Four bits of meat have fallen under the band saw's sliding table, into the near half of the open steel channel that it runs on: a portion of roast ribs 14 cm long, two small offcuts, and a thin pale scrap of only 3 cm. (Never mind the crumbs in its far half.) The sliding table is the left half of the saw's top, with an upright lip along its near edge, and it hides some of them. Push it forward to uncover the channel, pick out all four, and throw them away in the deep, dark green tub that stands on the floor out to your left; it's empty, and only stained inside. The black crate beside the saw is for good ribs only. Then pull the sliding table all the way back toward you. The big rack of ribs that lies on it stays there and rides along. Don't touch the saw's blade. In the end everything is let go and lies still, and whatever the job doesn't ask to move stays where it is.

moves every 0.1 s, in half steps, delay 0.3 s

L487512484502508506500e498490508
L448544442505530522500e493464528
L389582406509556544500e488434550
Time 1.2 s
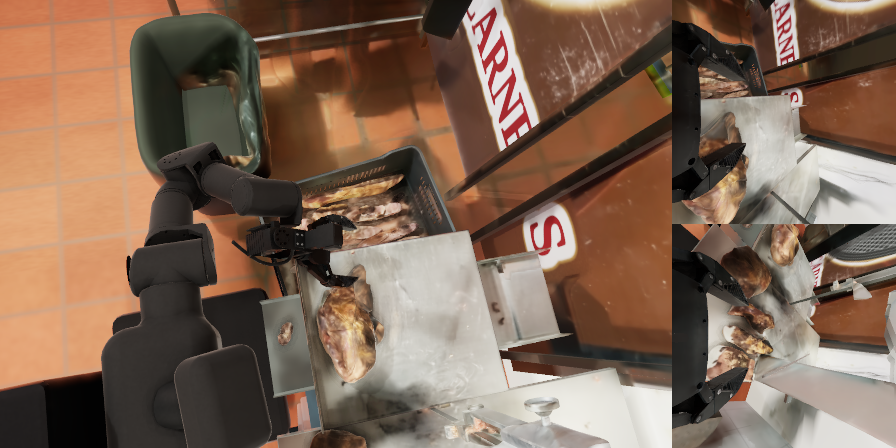C574 R546752131570558542552499415108e440760127 L544754297581559500500500400108e444756340

L335600400508568558500e488412558
L307590421508564564500e492404554
L316564452506552560500e501414542
L375536478503532540500e503442524
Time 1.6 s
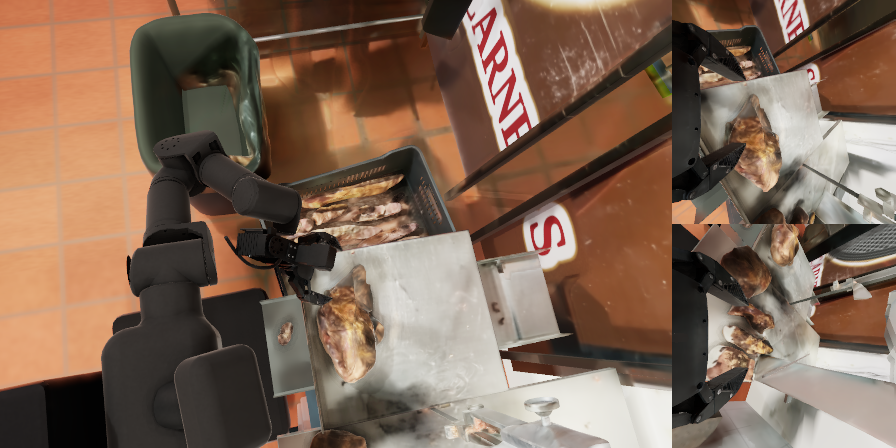C574 R546752131570558542552499415108e440760127 L527765283563575481472500404108e443748346

L450514496501512516500e500476510
L488504500
hold
hold
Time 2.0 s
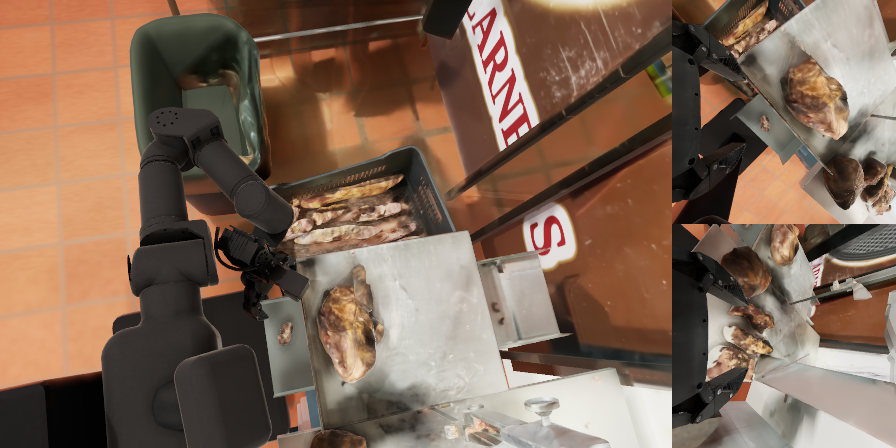C574 R546752131570558542552499415108e440760127 L497776274526592469446487417108e442734353

hold
hold
L502512502502500502460
L504524502506498504460
L504528500506496504460e514474510
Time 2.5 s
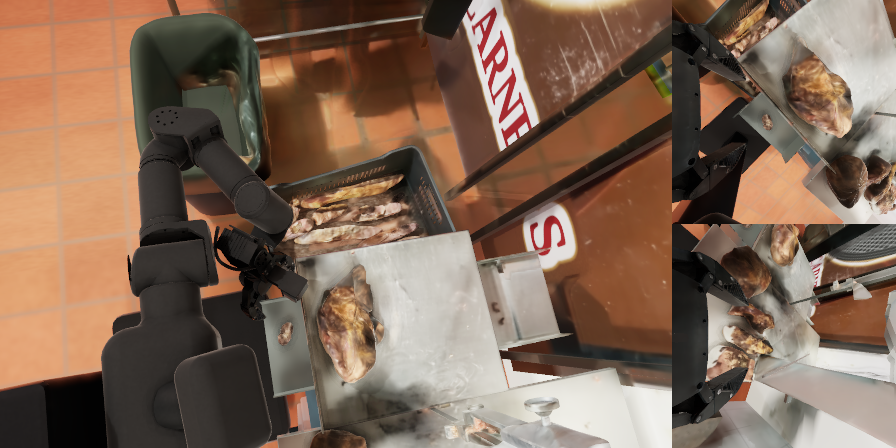C574 R546752131570558542552499415108e440760127 L496777274525592469445487417108e442733354

L502528500506498504469
L500526500506498504484
L500524500504498504492
L512514502
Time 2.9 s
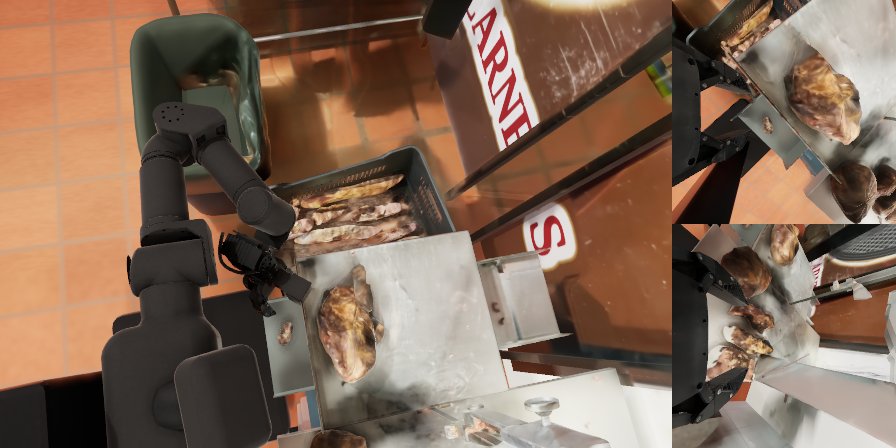C574 R546752131570558542552499415108e440760127 L497782274523593473447489416066e444730355

L524504503502498502500
L530500503
L532500501502498500500
L534498503e536498499
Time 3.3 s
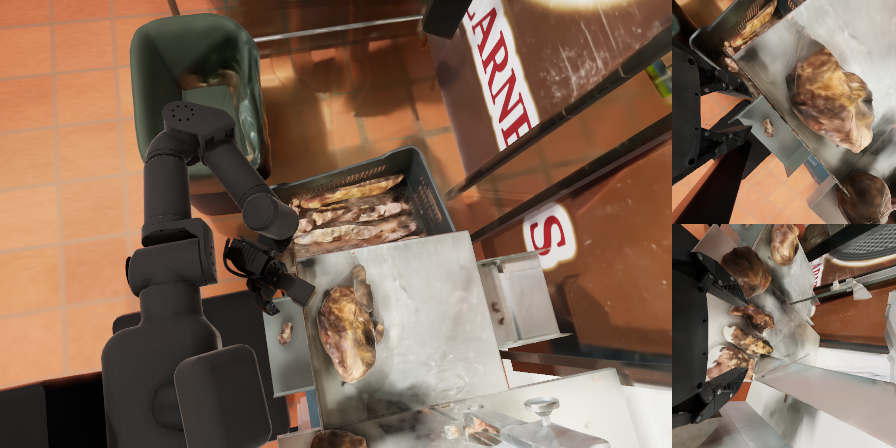C574 R546752131570558542552499415108e440760127 L499786275521595476448490415055e448730355

L540498507504498498500e536490501
L542498511506496498500
L528498507
L526498505
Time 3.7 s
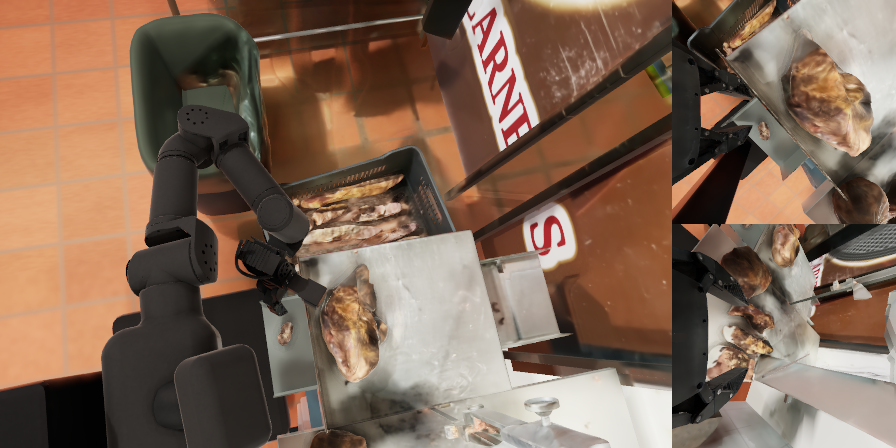C574 R546752131570558542552499415108e440760127 L503786275519595476448489415054e454732354

L528500503502500500500e526488501
L534500505502498500500e534484501
L540496511504496498500
L542496509504496500500
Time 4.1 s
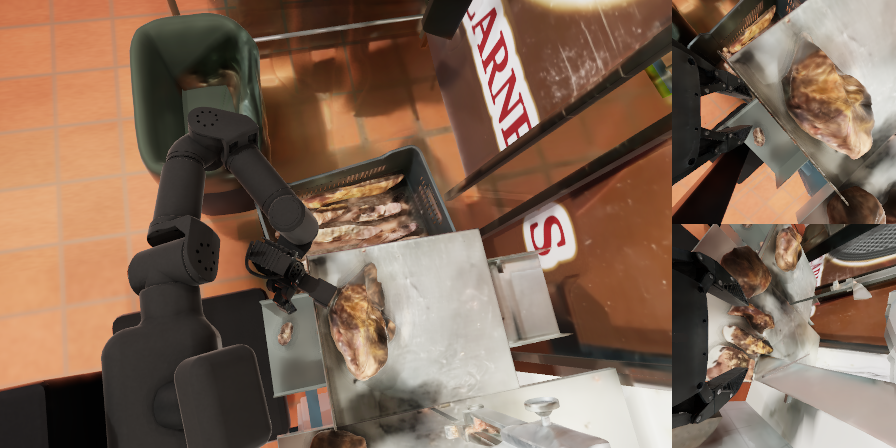C574 R546752131570558542552499415108e440760127 L508786275519596478449491414054e459732354

L538498507
L536498507504498498500e530482499
L524498505e520472505
L524498507
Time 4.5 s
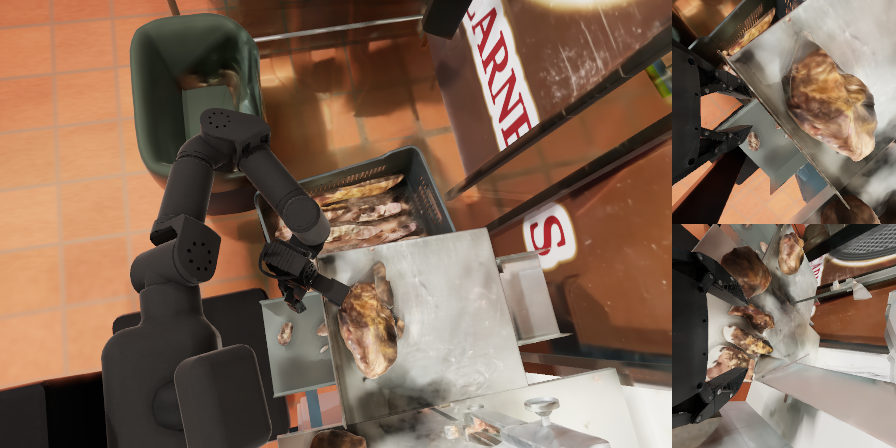C574 R546752131570558542552499415108e440760127 L514786276518596480450491414054e465731353

L530500507502498500500
L536500507504496500500
L538498507e530482497
L536498505504498500500e530474499
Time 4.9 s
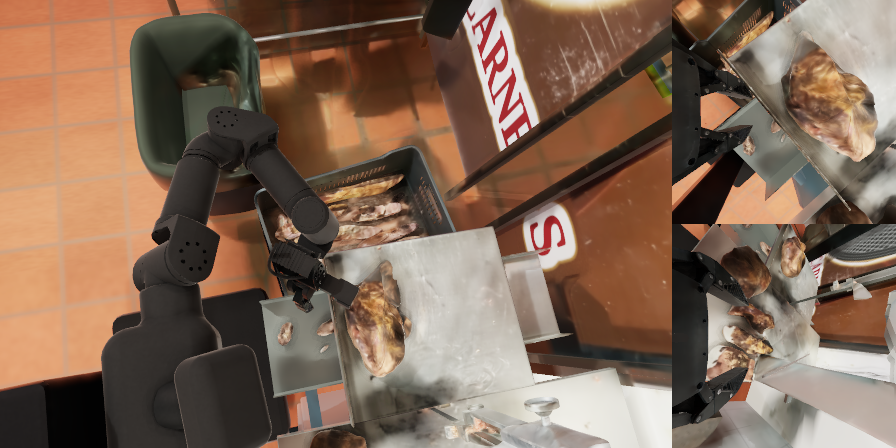C574 R546752131570558542552499415108e440760127 L519786277518597481451492413054e469729353

L536496509
L538498509504498500500
L526498507
L524498505e516480499
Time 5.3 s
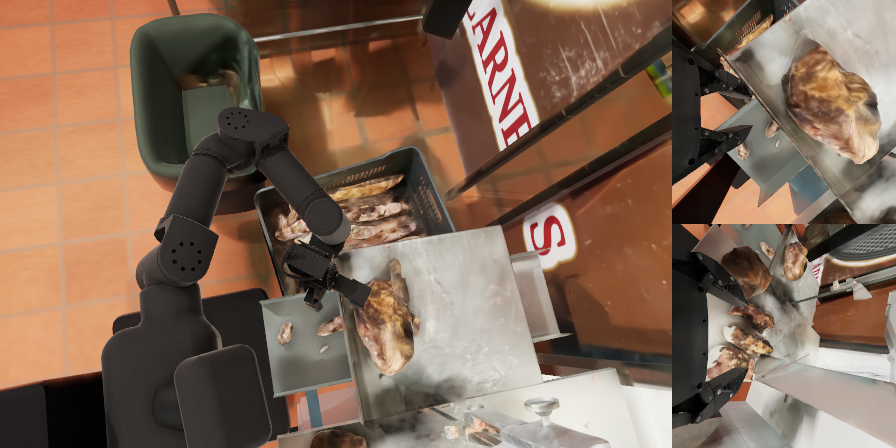C574 R546752131570558542552499415108e440760127 L525786277516597483452493413054e475727352

L526498503502498500500e520476499
L534498509
L542498509504496498500
L540498509
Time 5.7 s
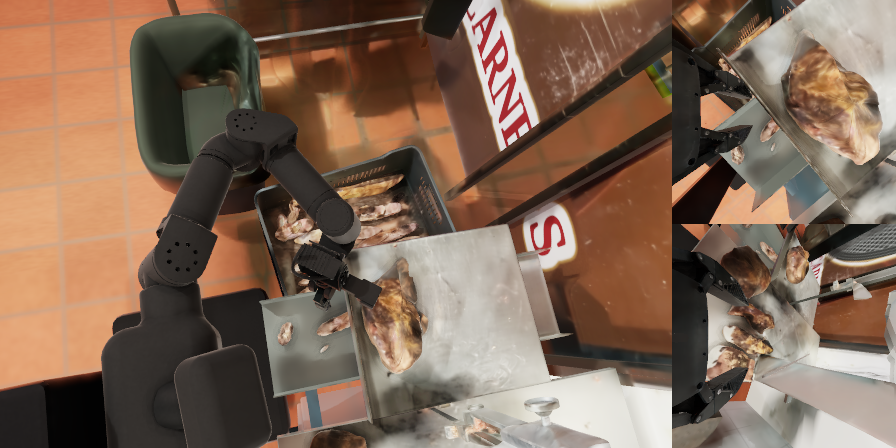C574 R546752131570558542552499415108e440760127 L529786278515598484452493413054e479725350

L536498507504498500500e526478491
L534498507e526474493
L524496507
L526496507504498498500
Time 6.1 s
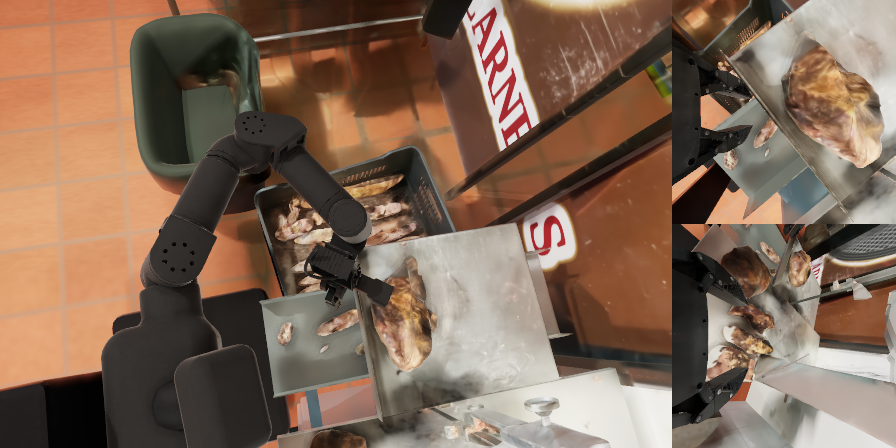C574 R546752131570558542552499415108e440760127 L535786279515598486453494412054e483724349

L528498505
L534498505504498500500
L538498507e524478489
L536498505504498500500e524476489
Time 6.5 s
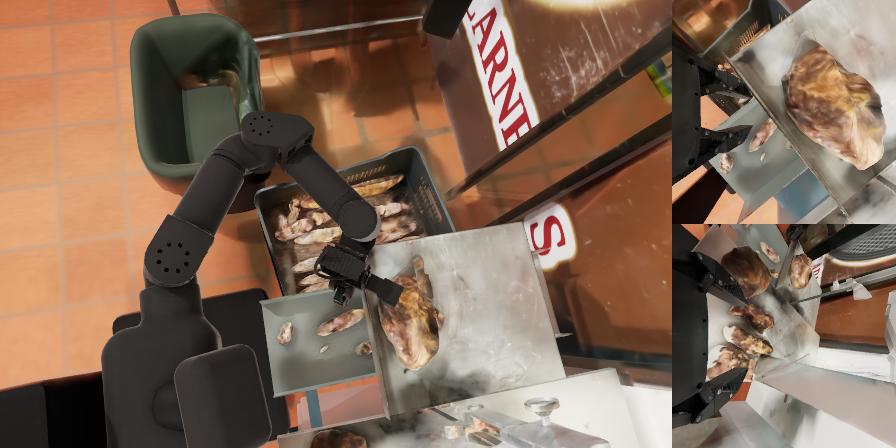C574 R546752131570558542552499415108e440760127 L540786280514598488454495412054e487720347

L536496507
L536496507504498500500
L524498505
L524498505
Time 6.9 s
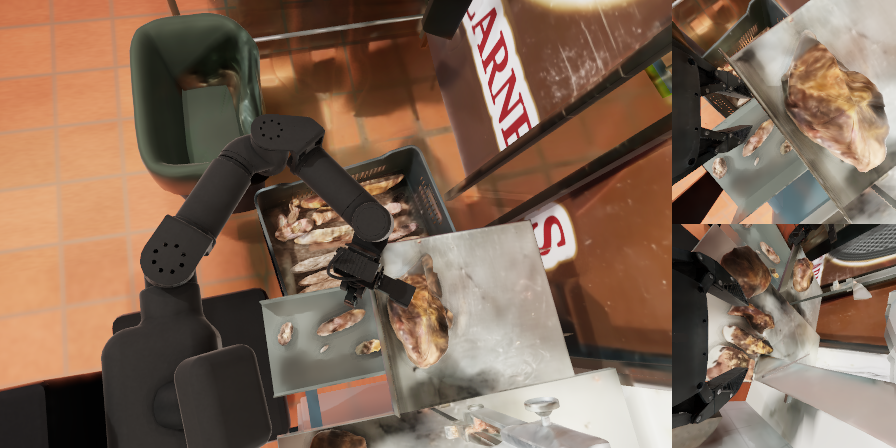C574 R546752131570558542552499415108e440760127 L546786280513599489454496411054e492718345

L526498503502498500500e516484491
L534498505e520480487
L538496509504496498500
L538496509
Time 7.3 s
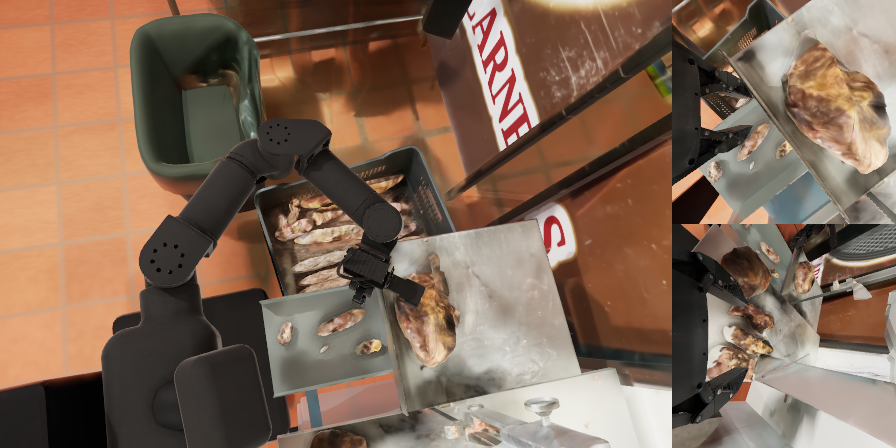C574 R546752131570558542552499415108e440760127 L550786281512599491455497411054e496717342

L536496507504498500500
L534498505
L524498503
L512496502
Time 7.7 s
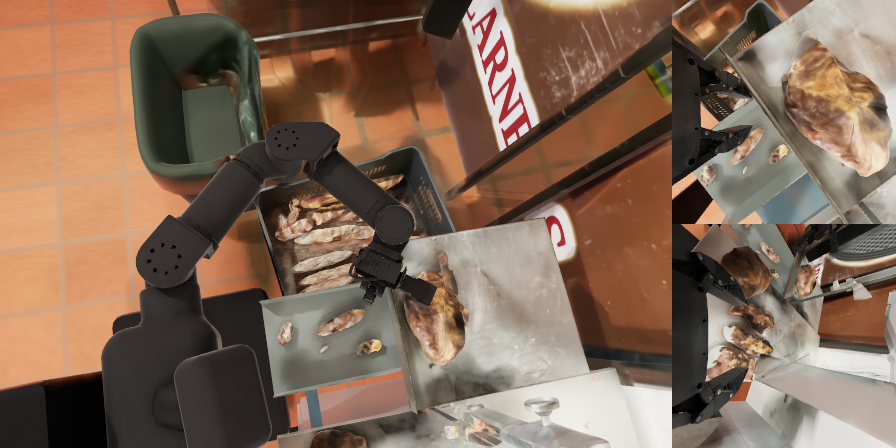C574 R546752131570558542552499415108e440760127 L556786282511599492456498410054e500715339

L504496500
L486480492e496474508
L468466485e487464516
L460460485
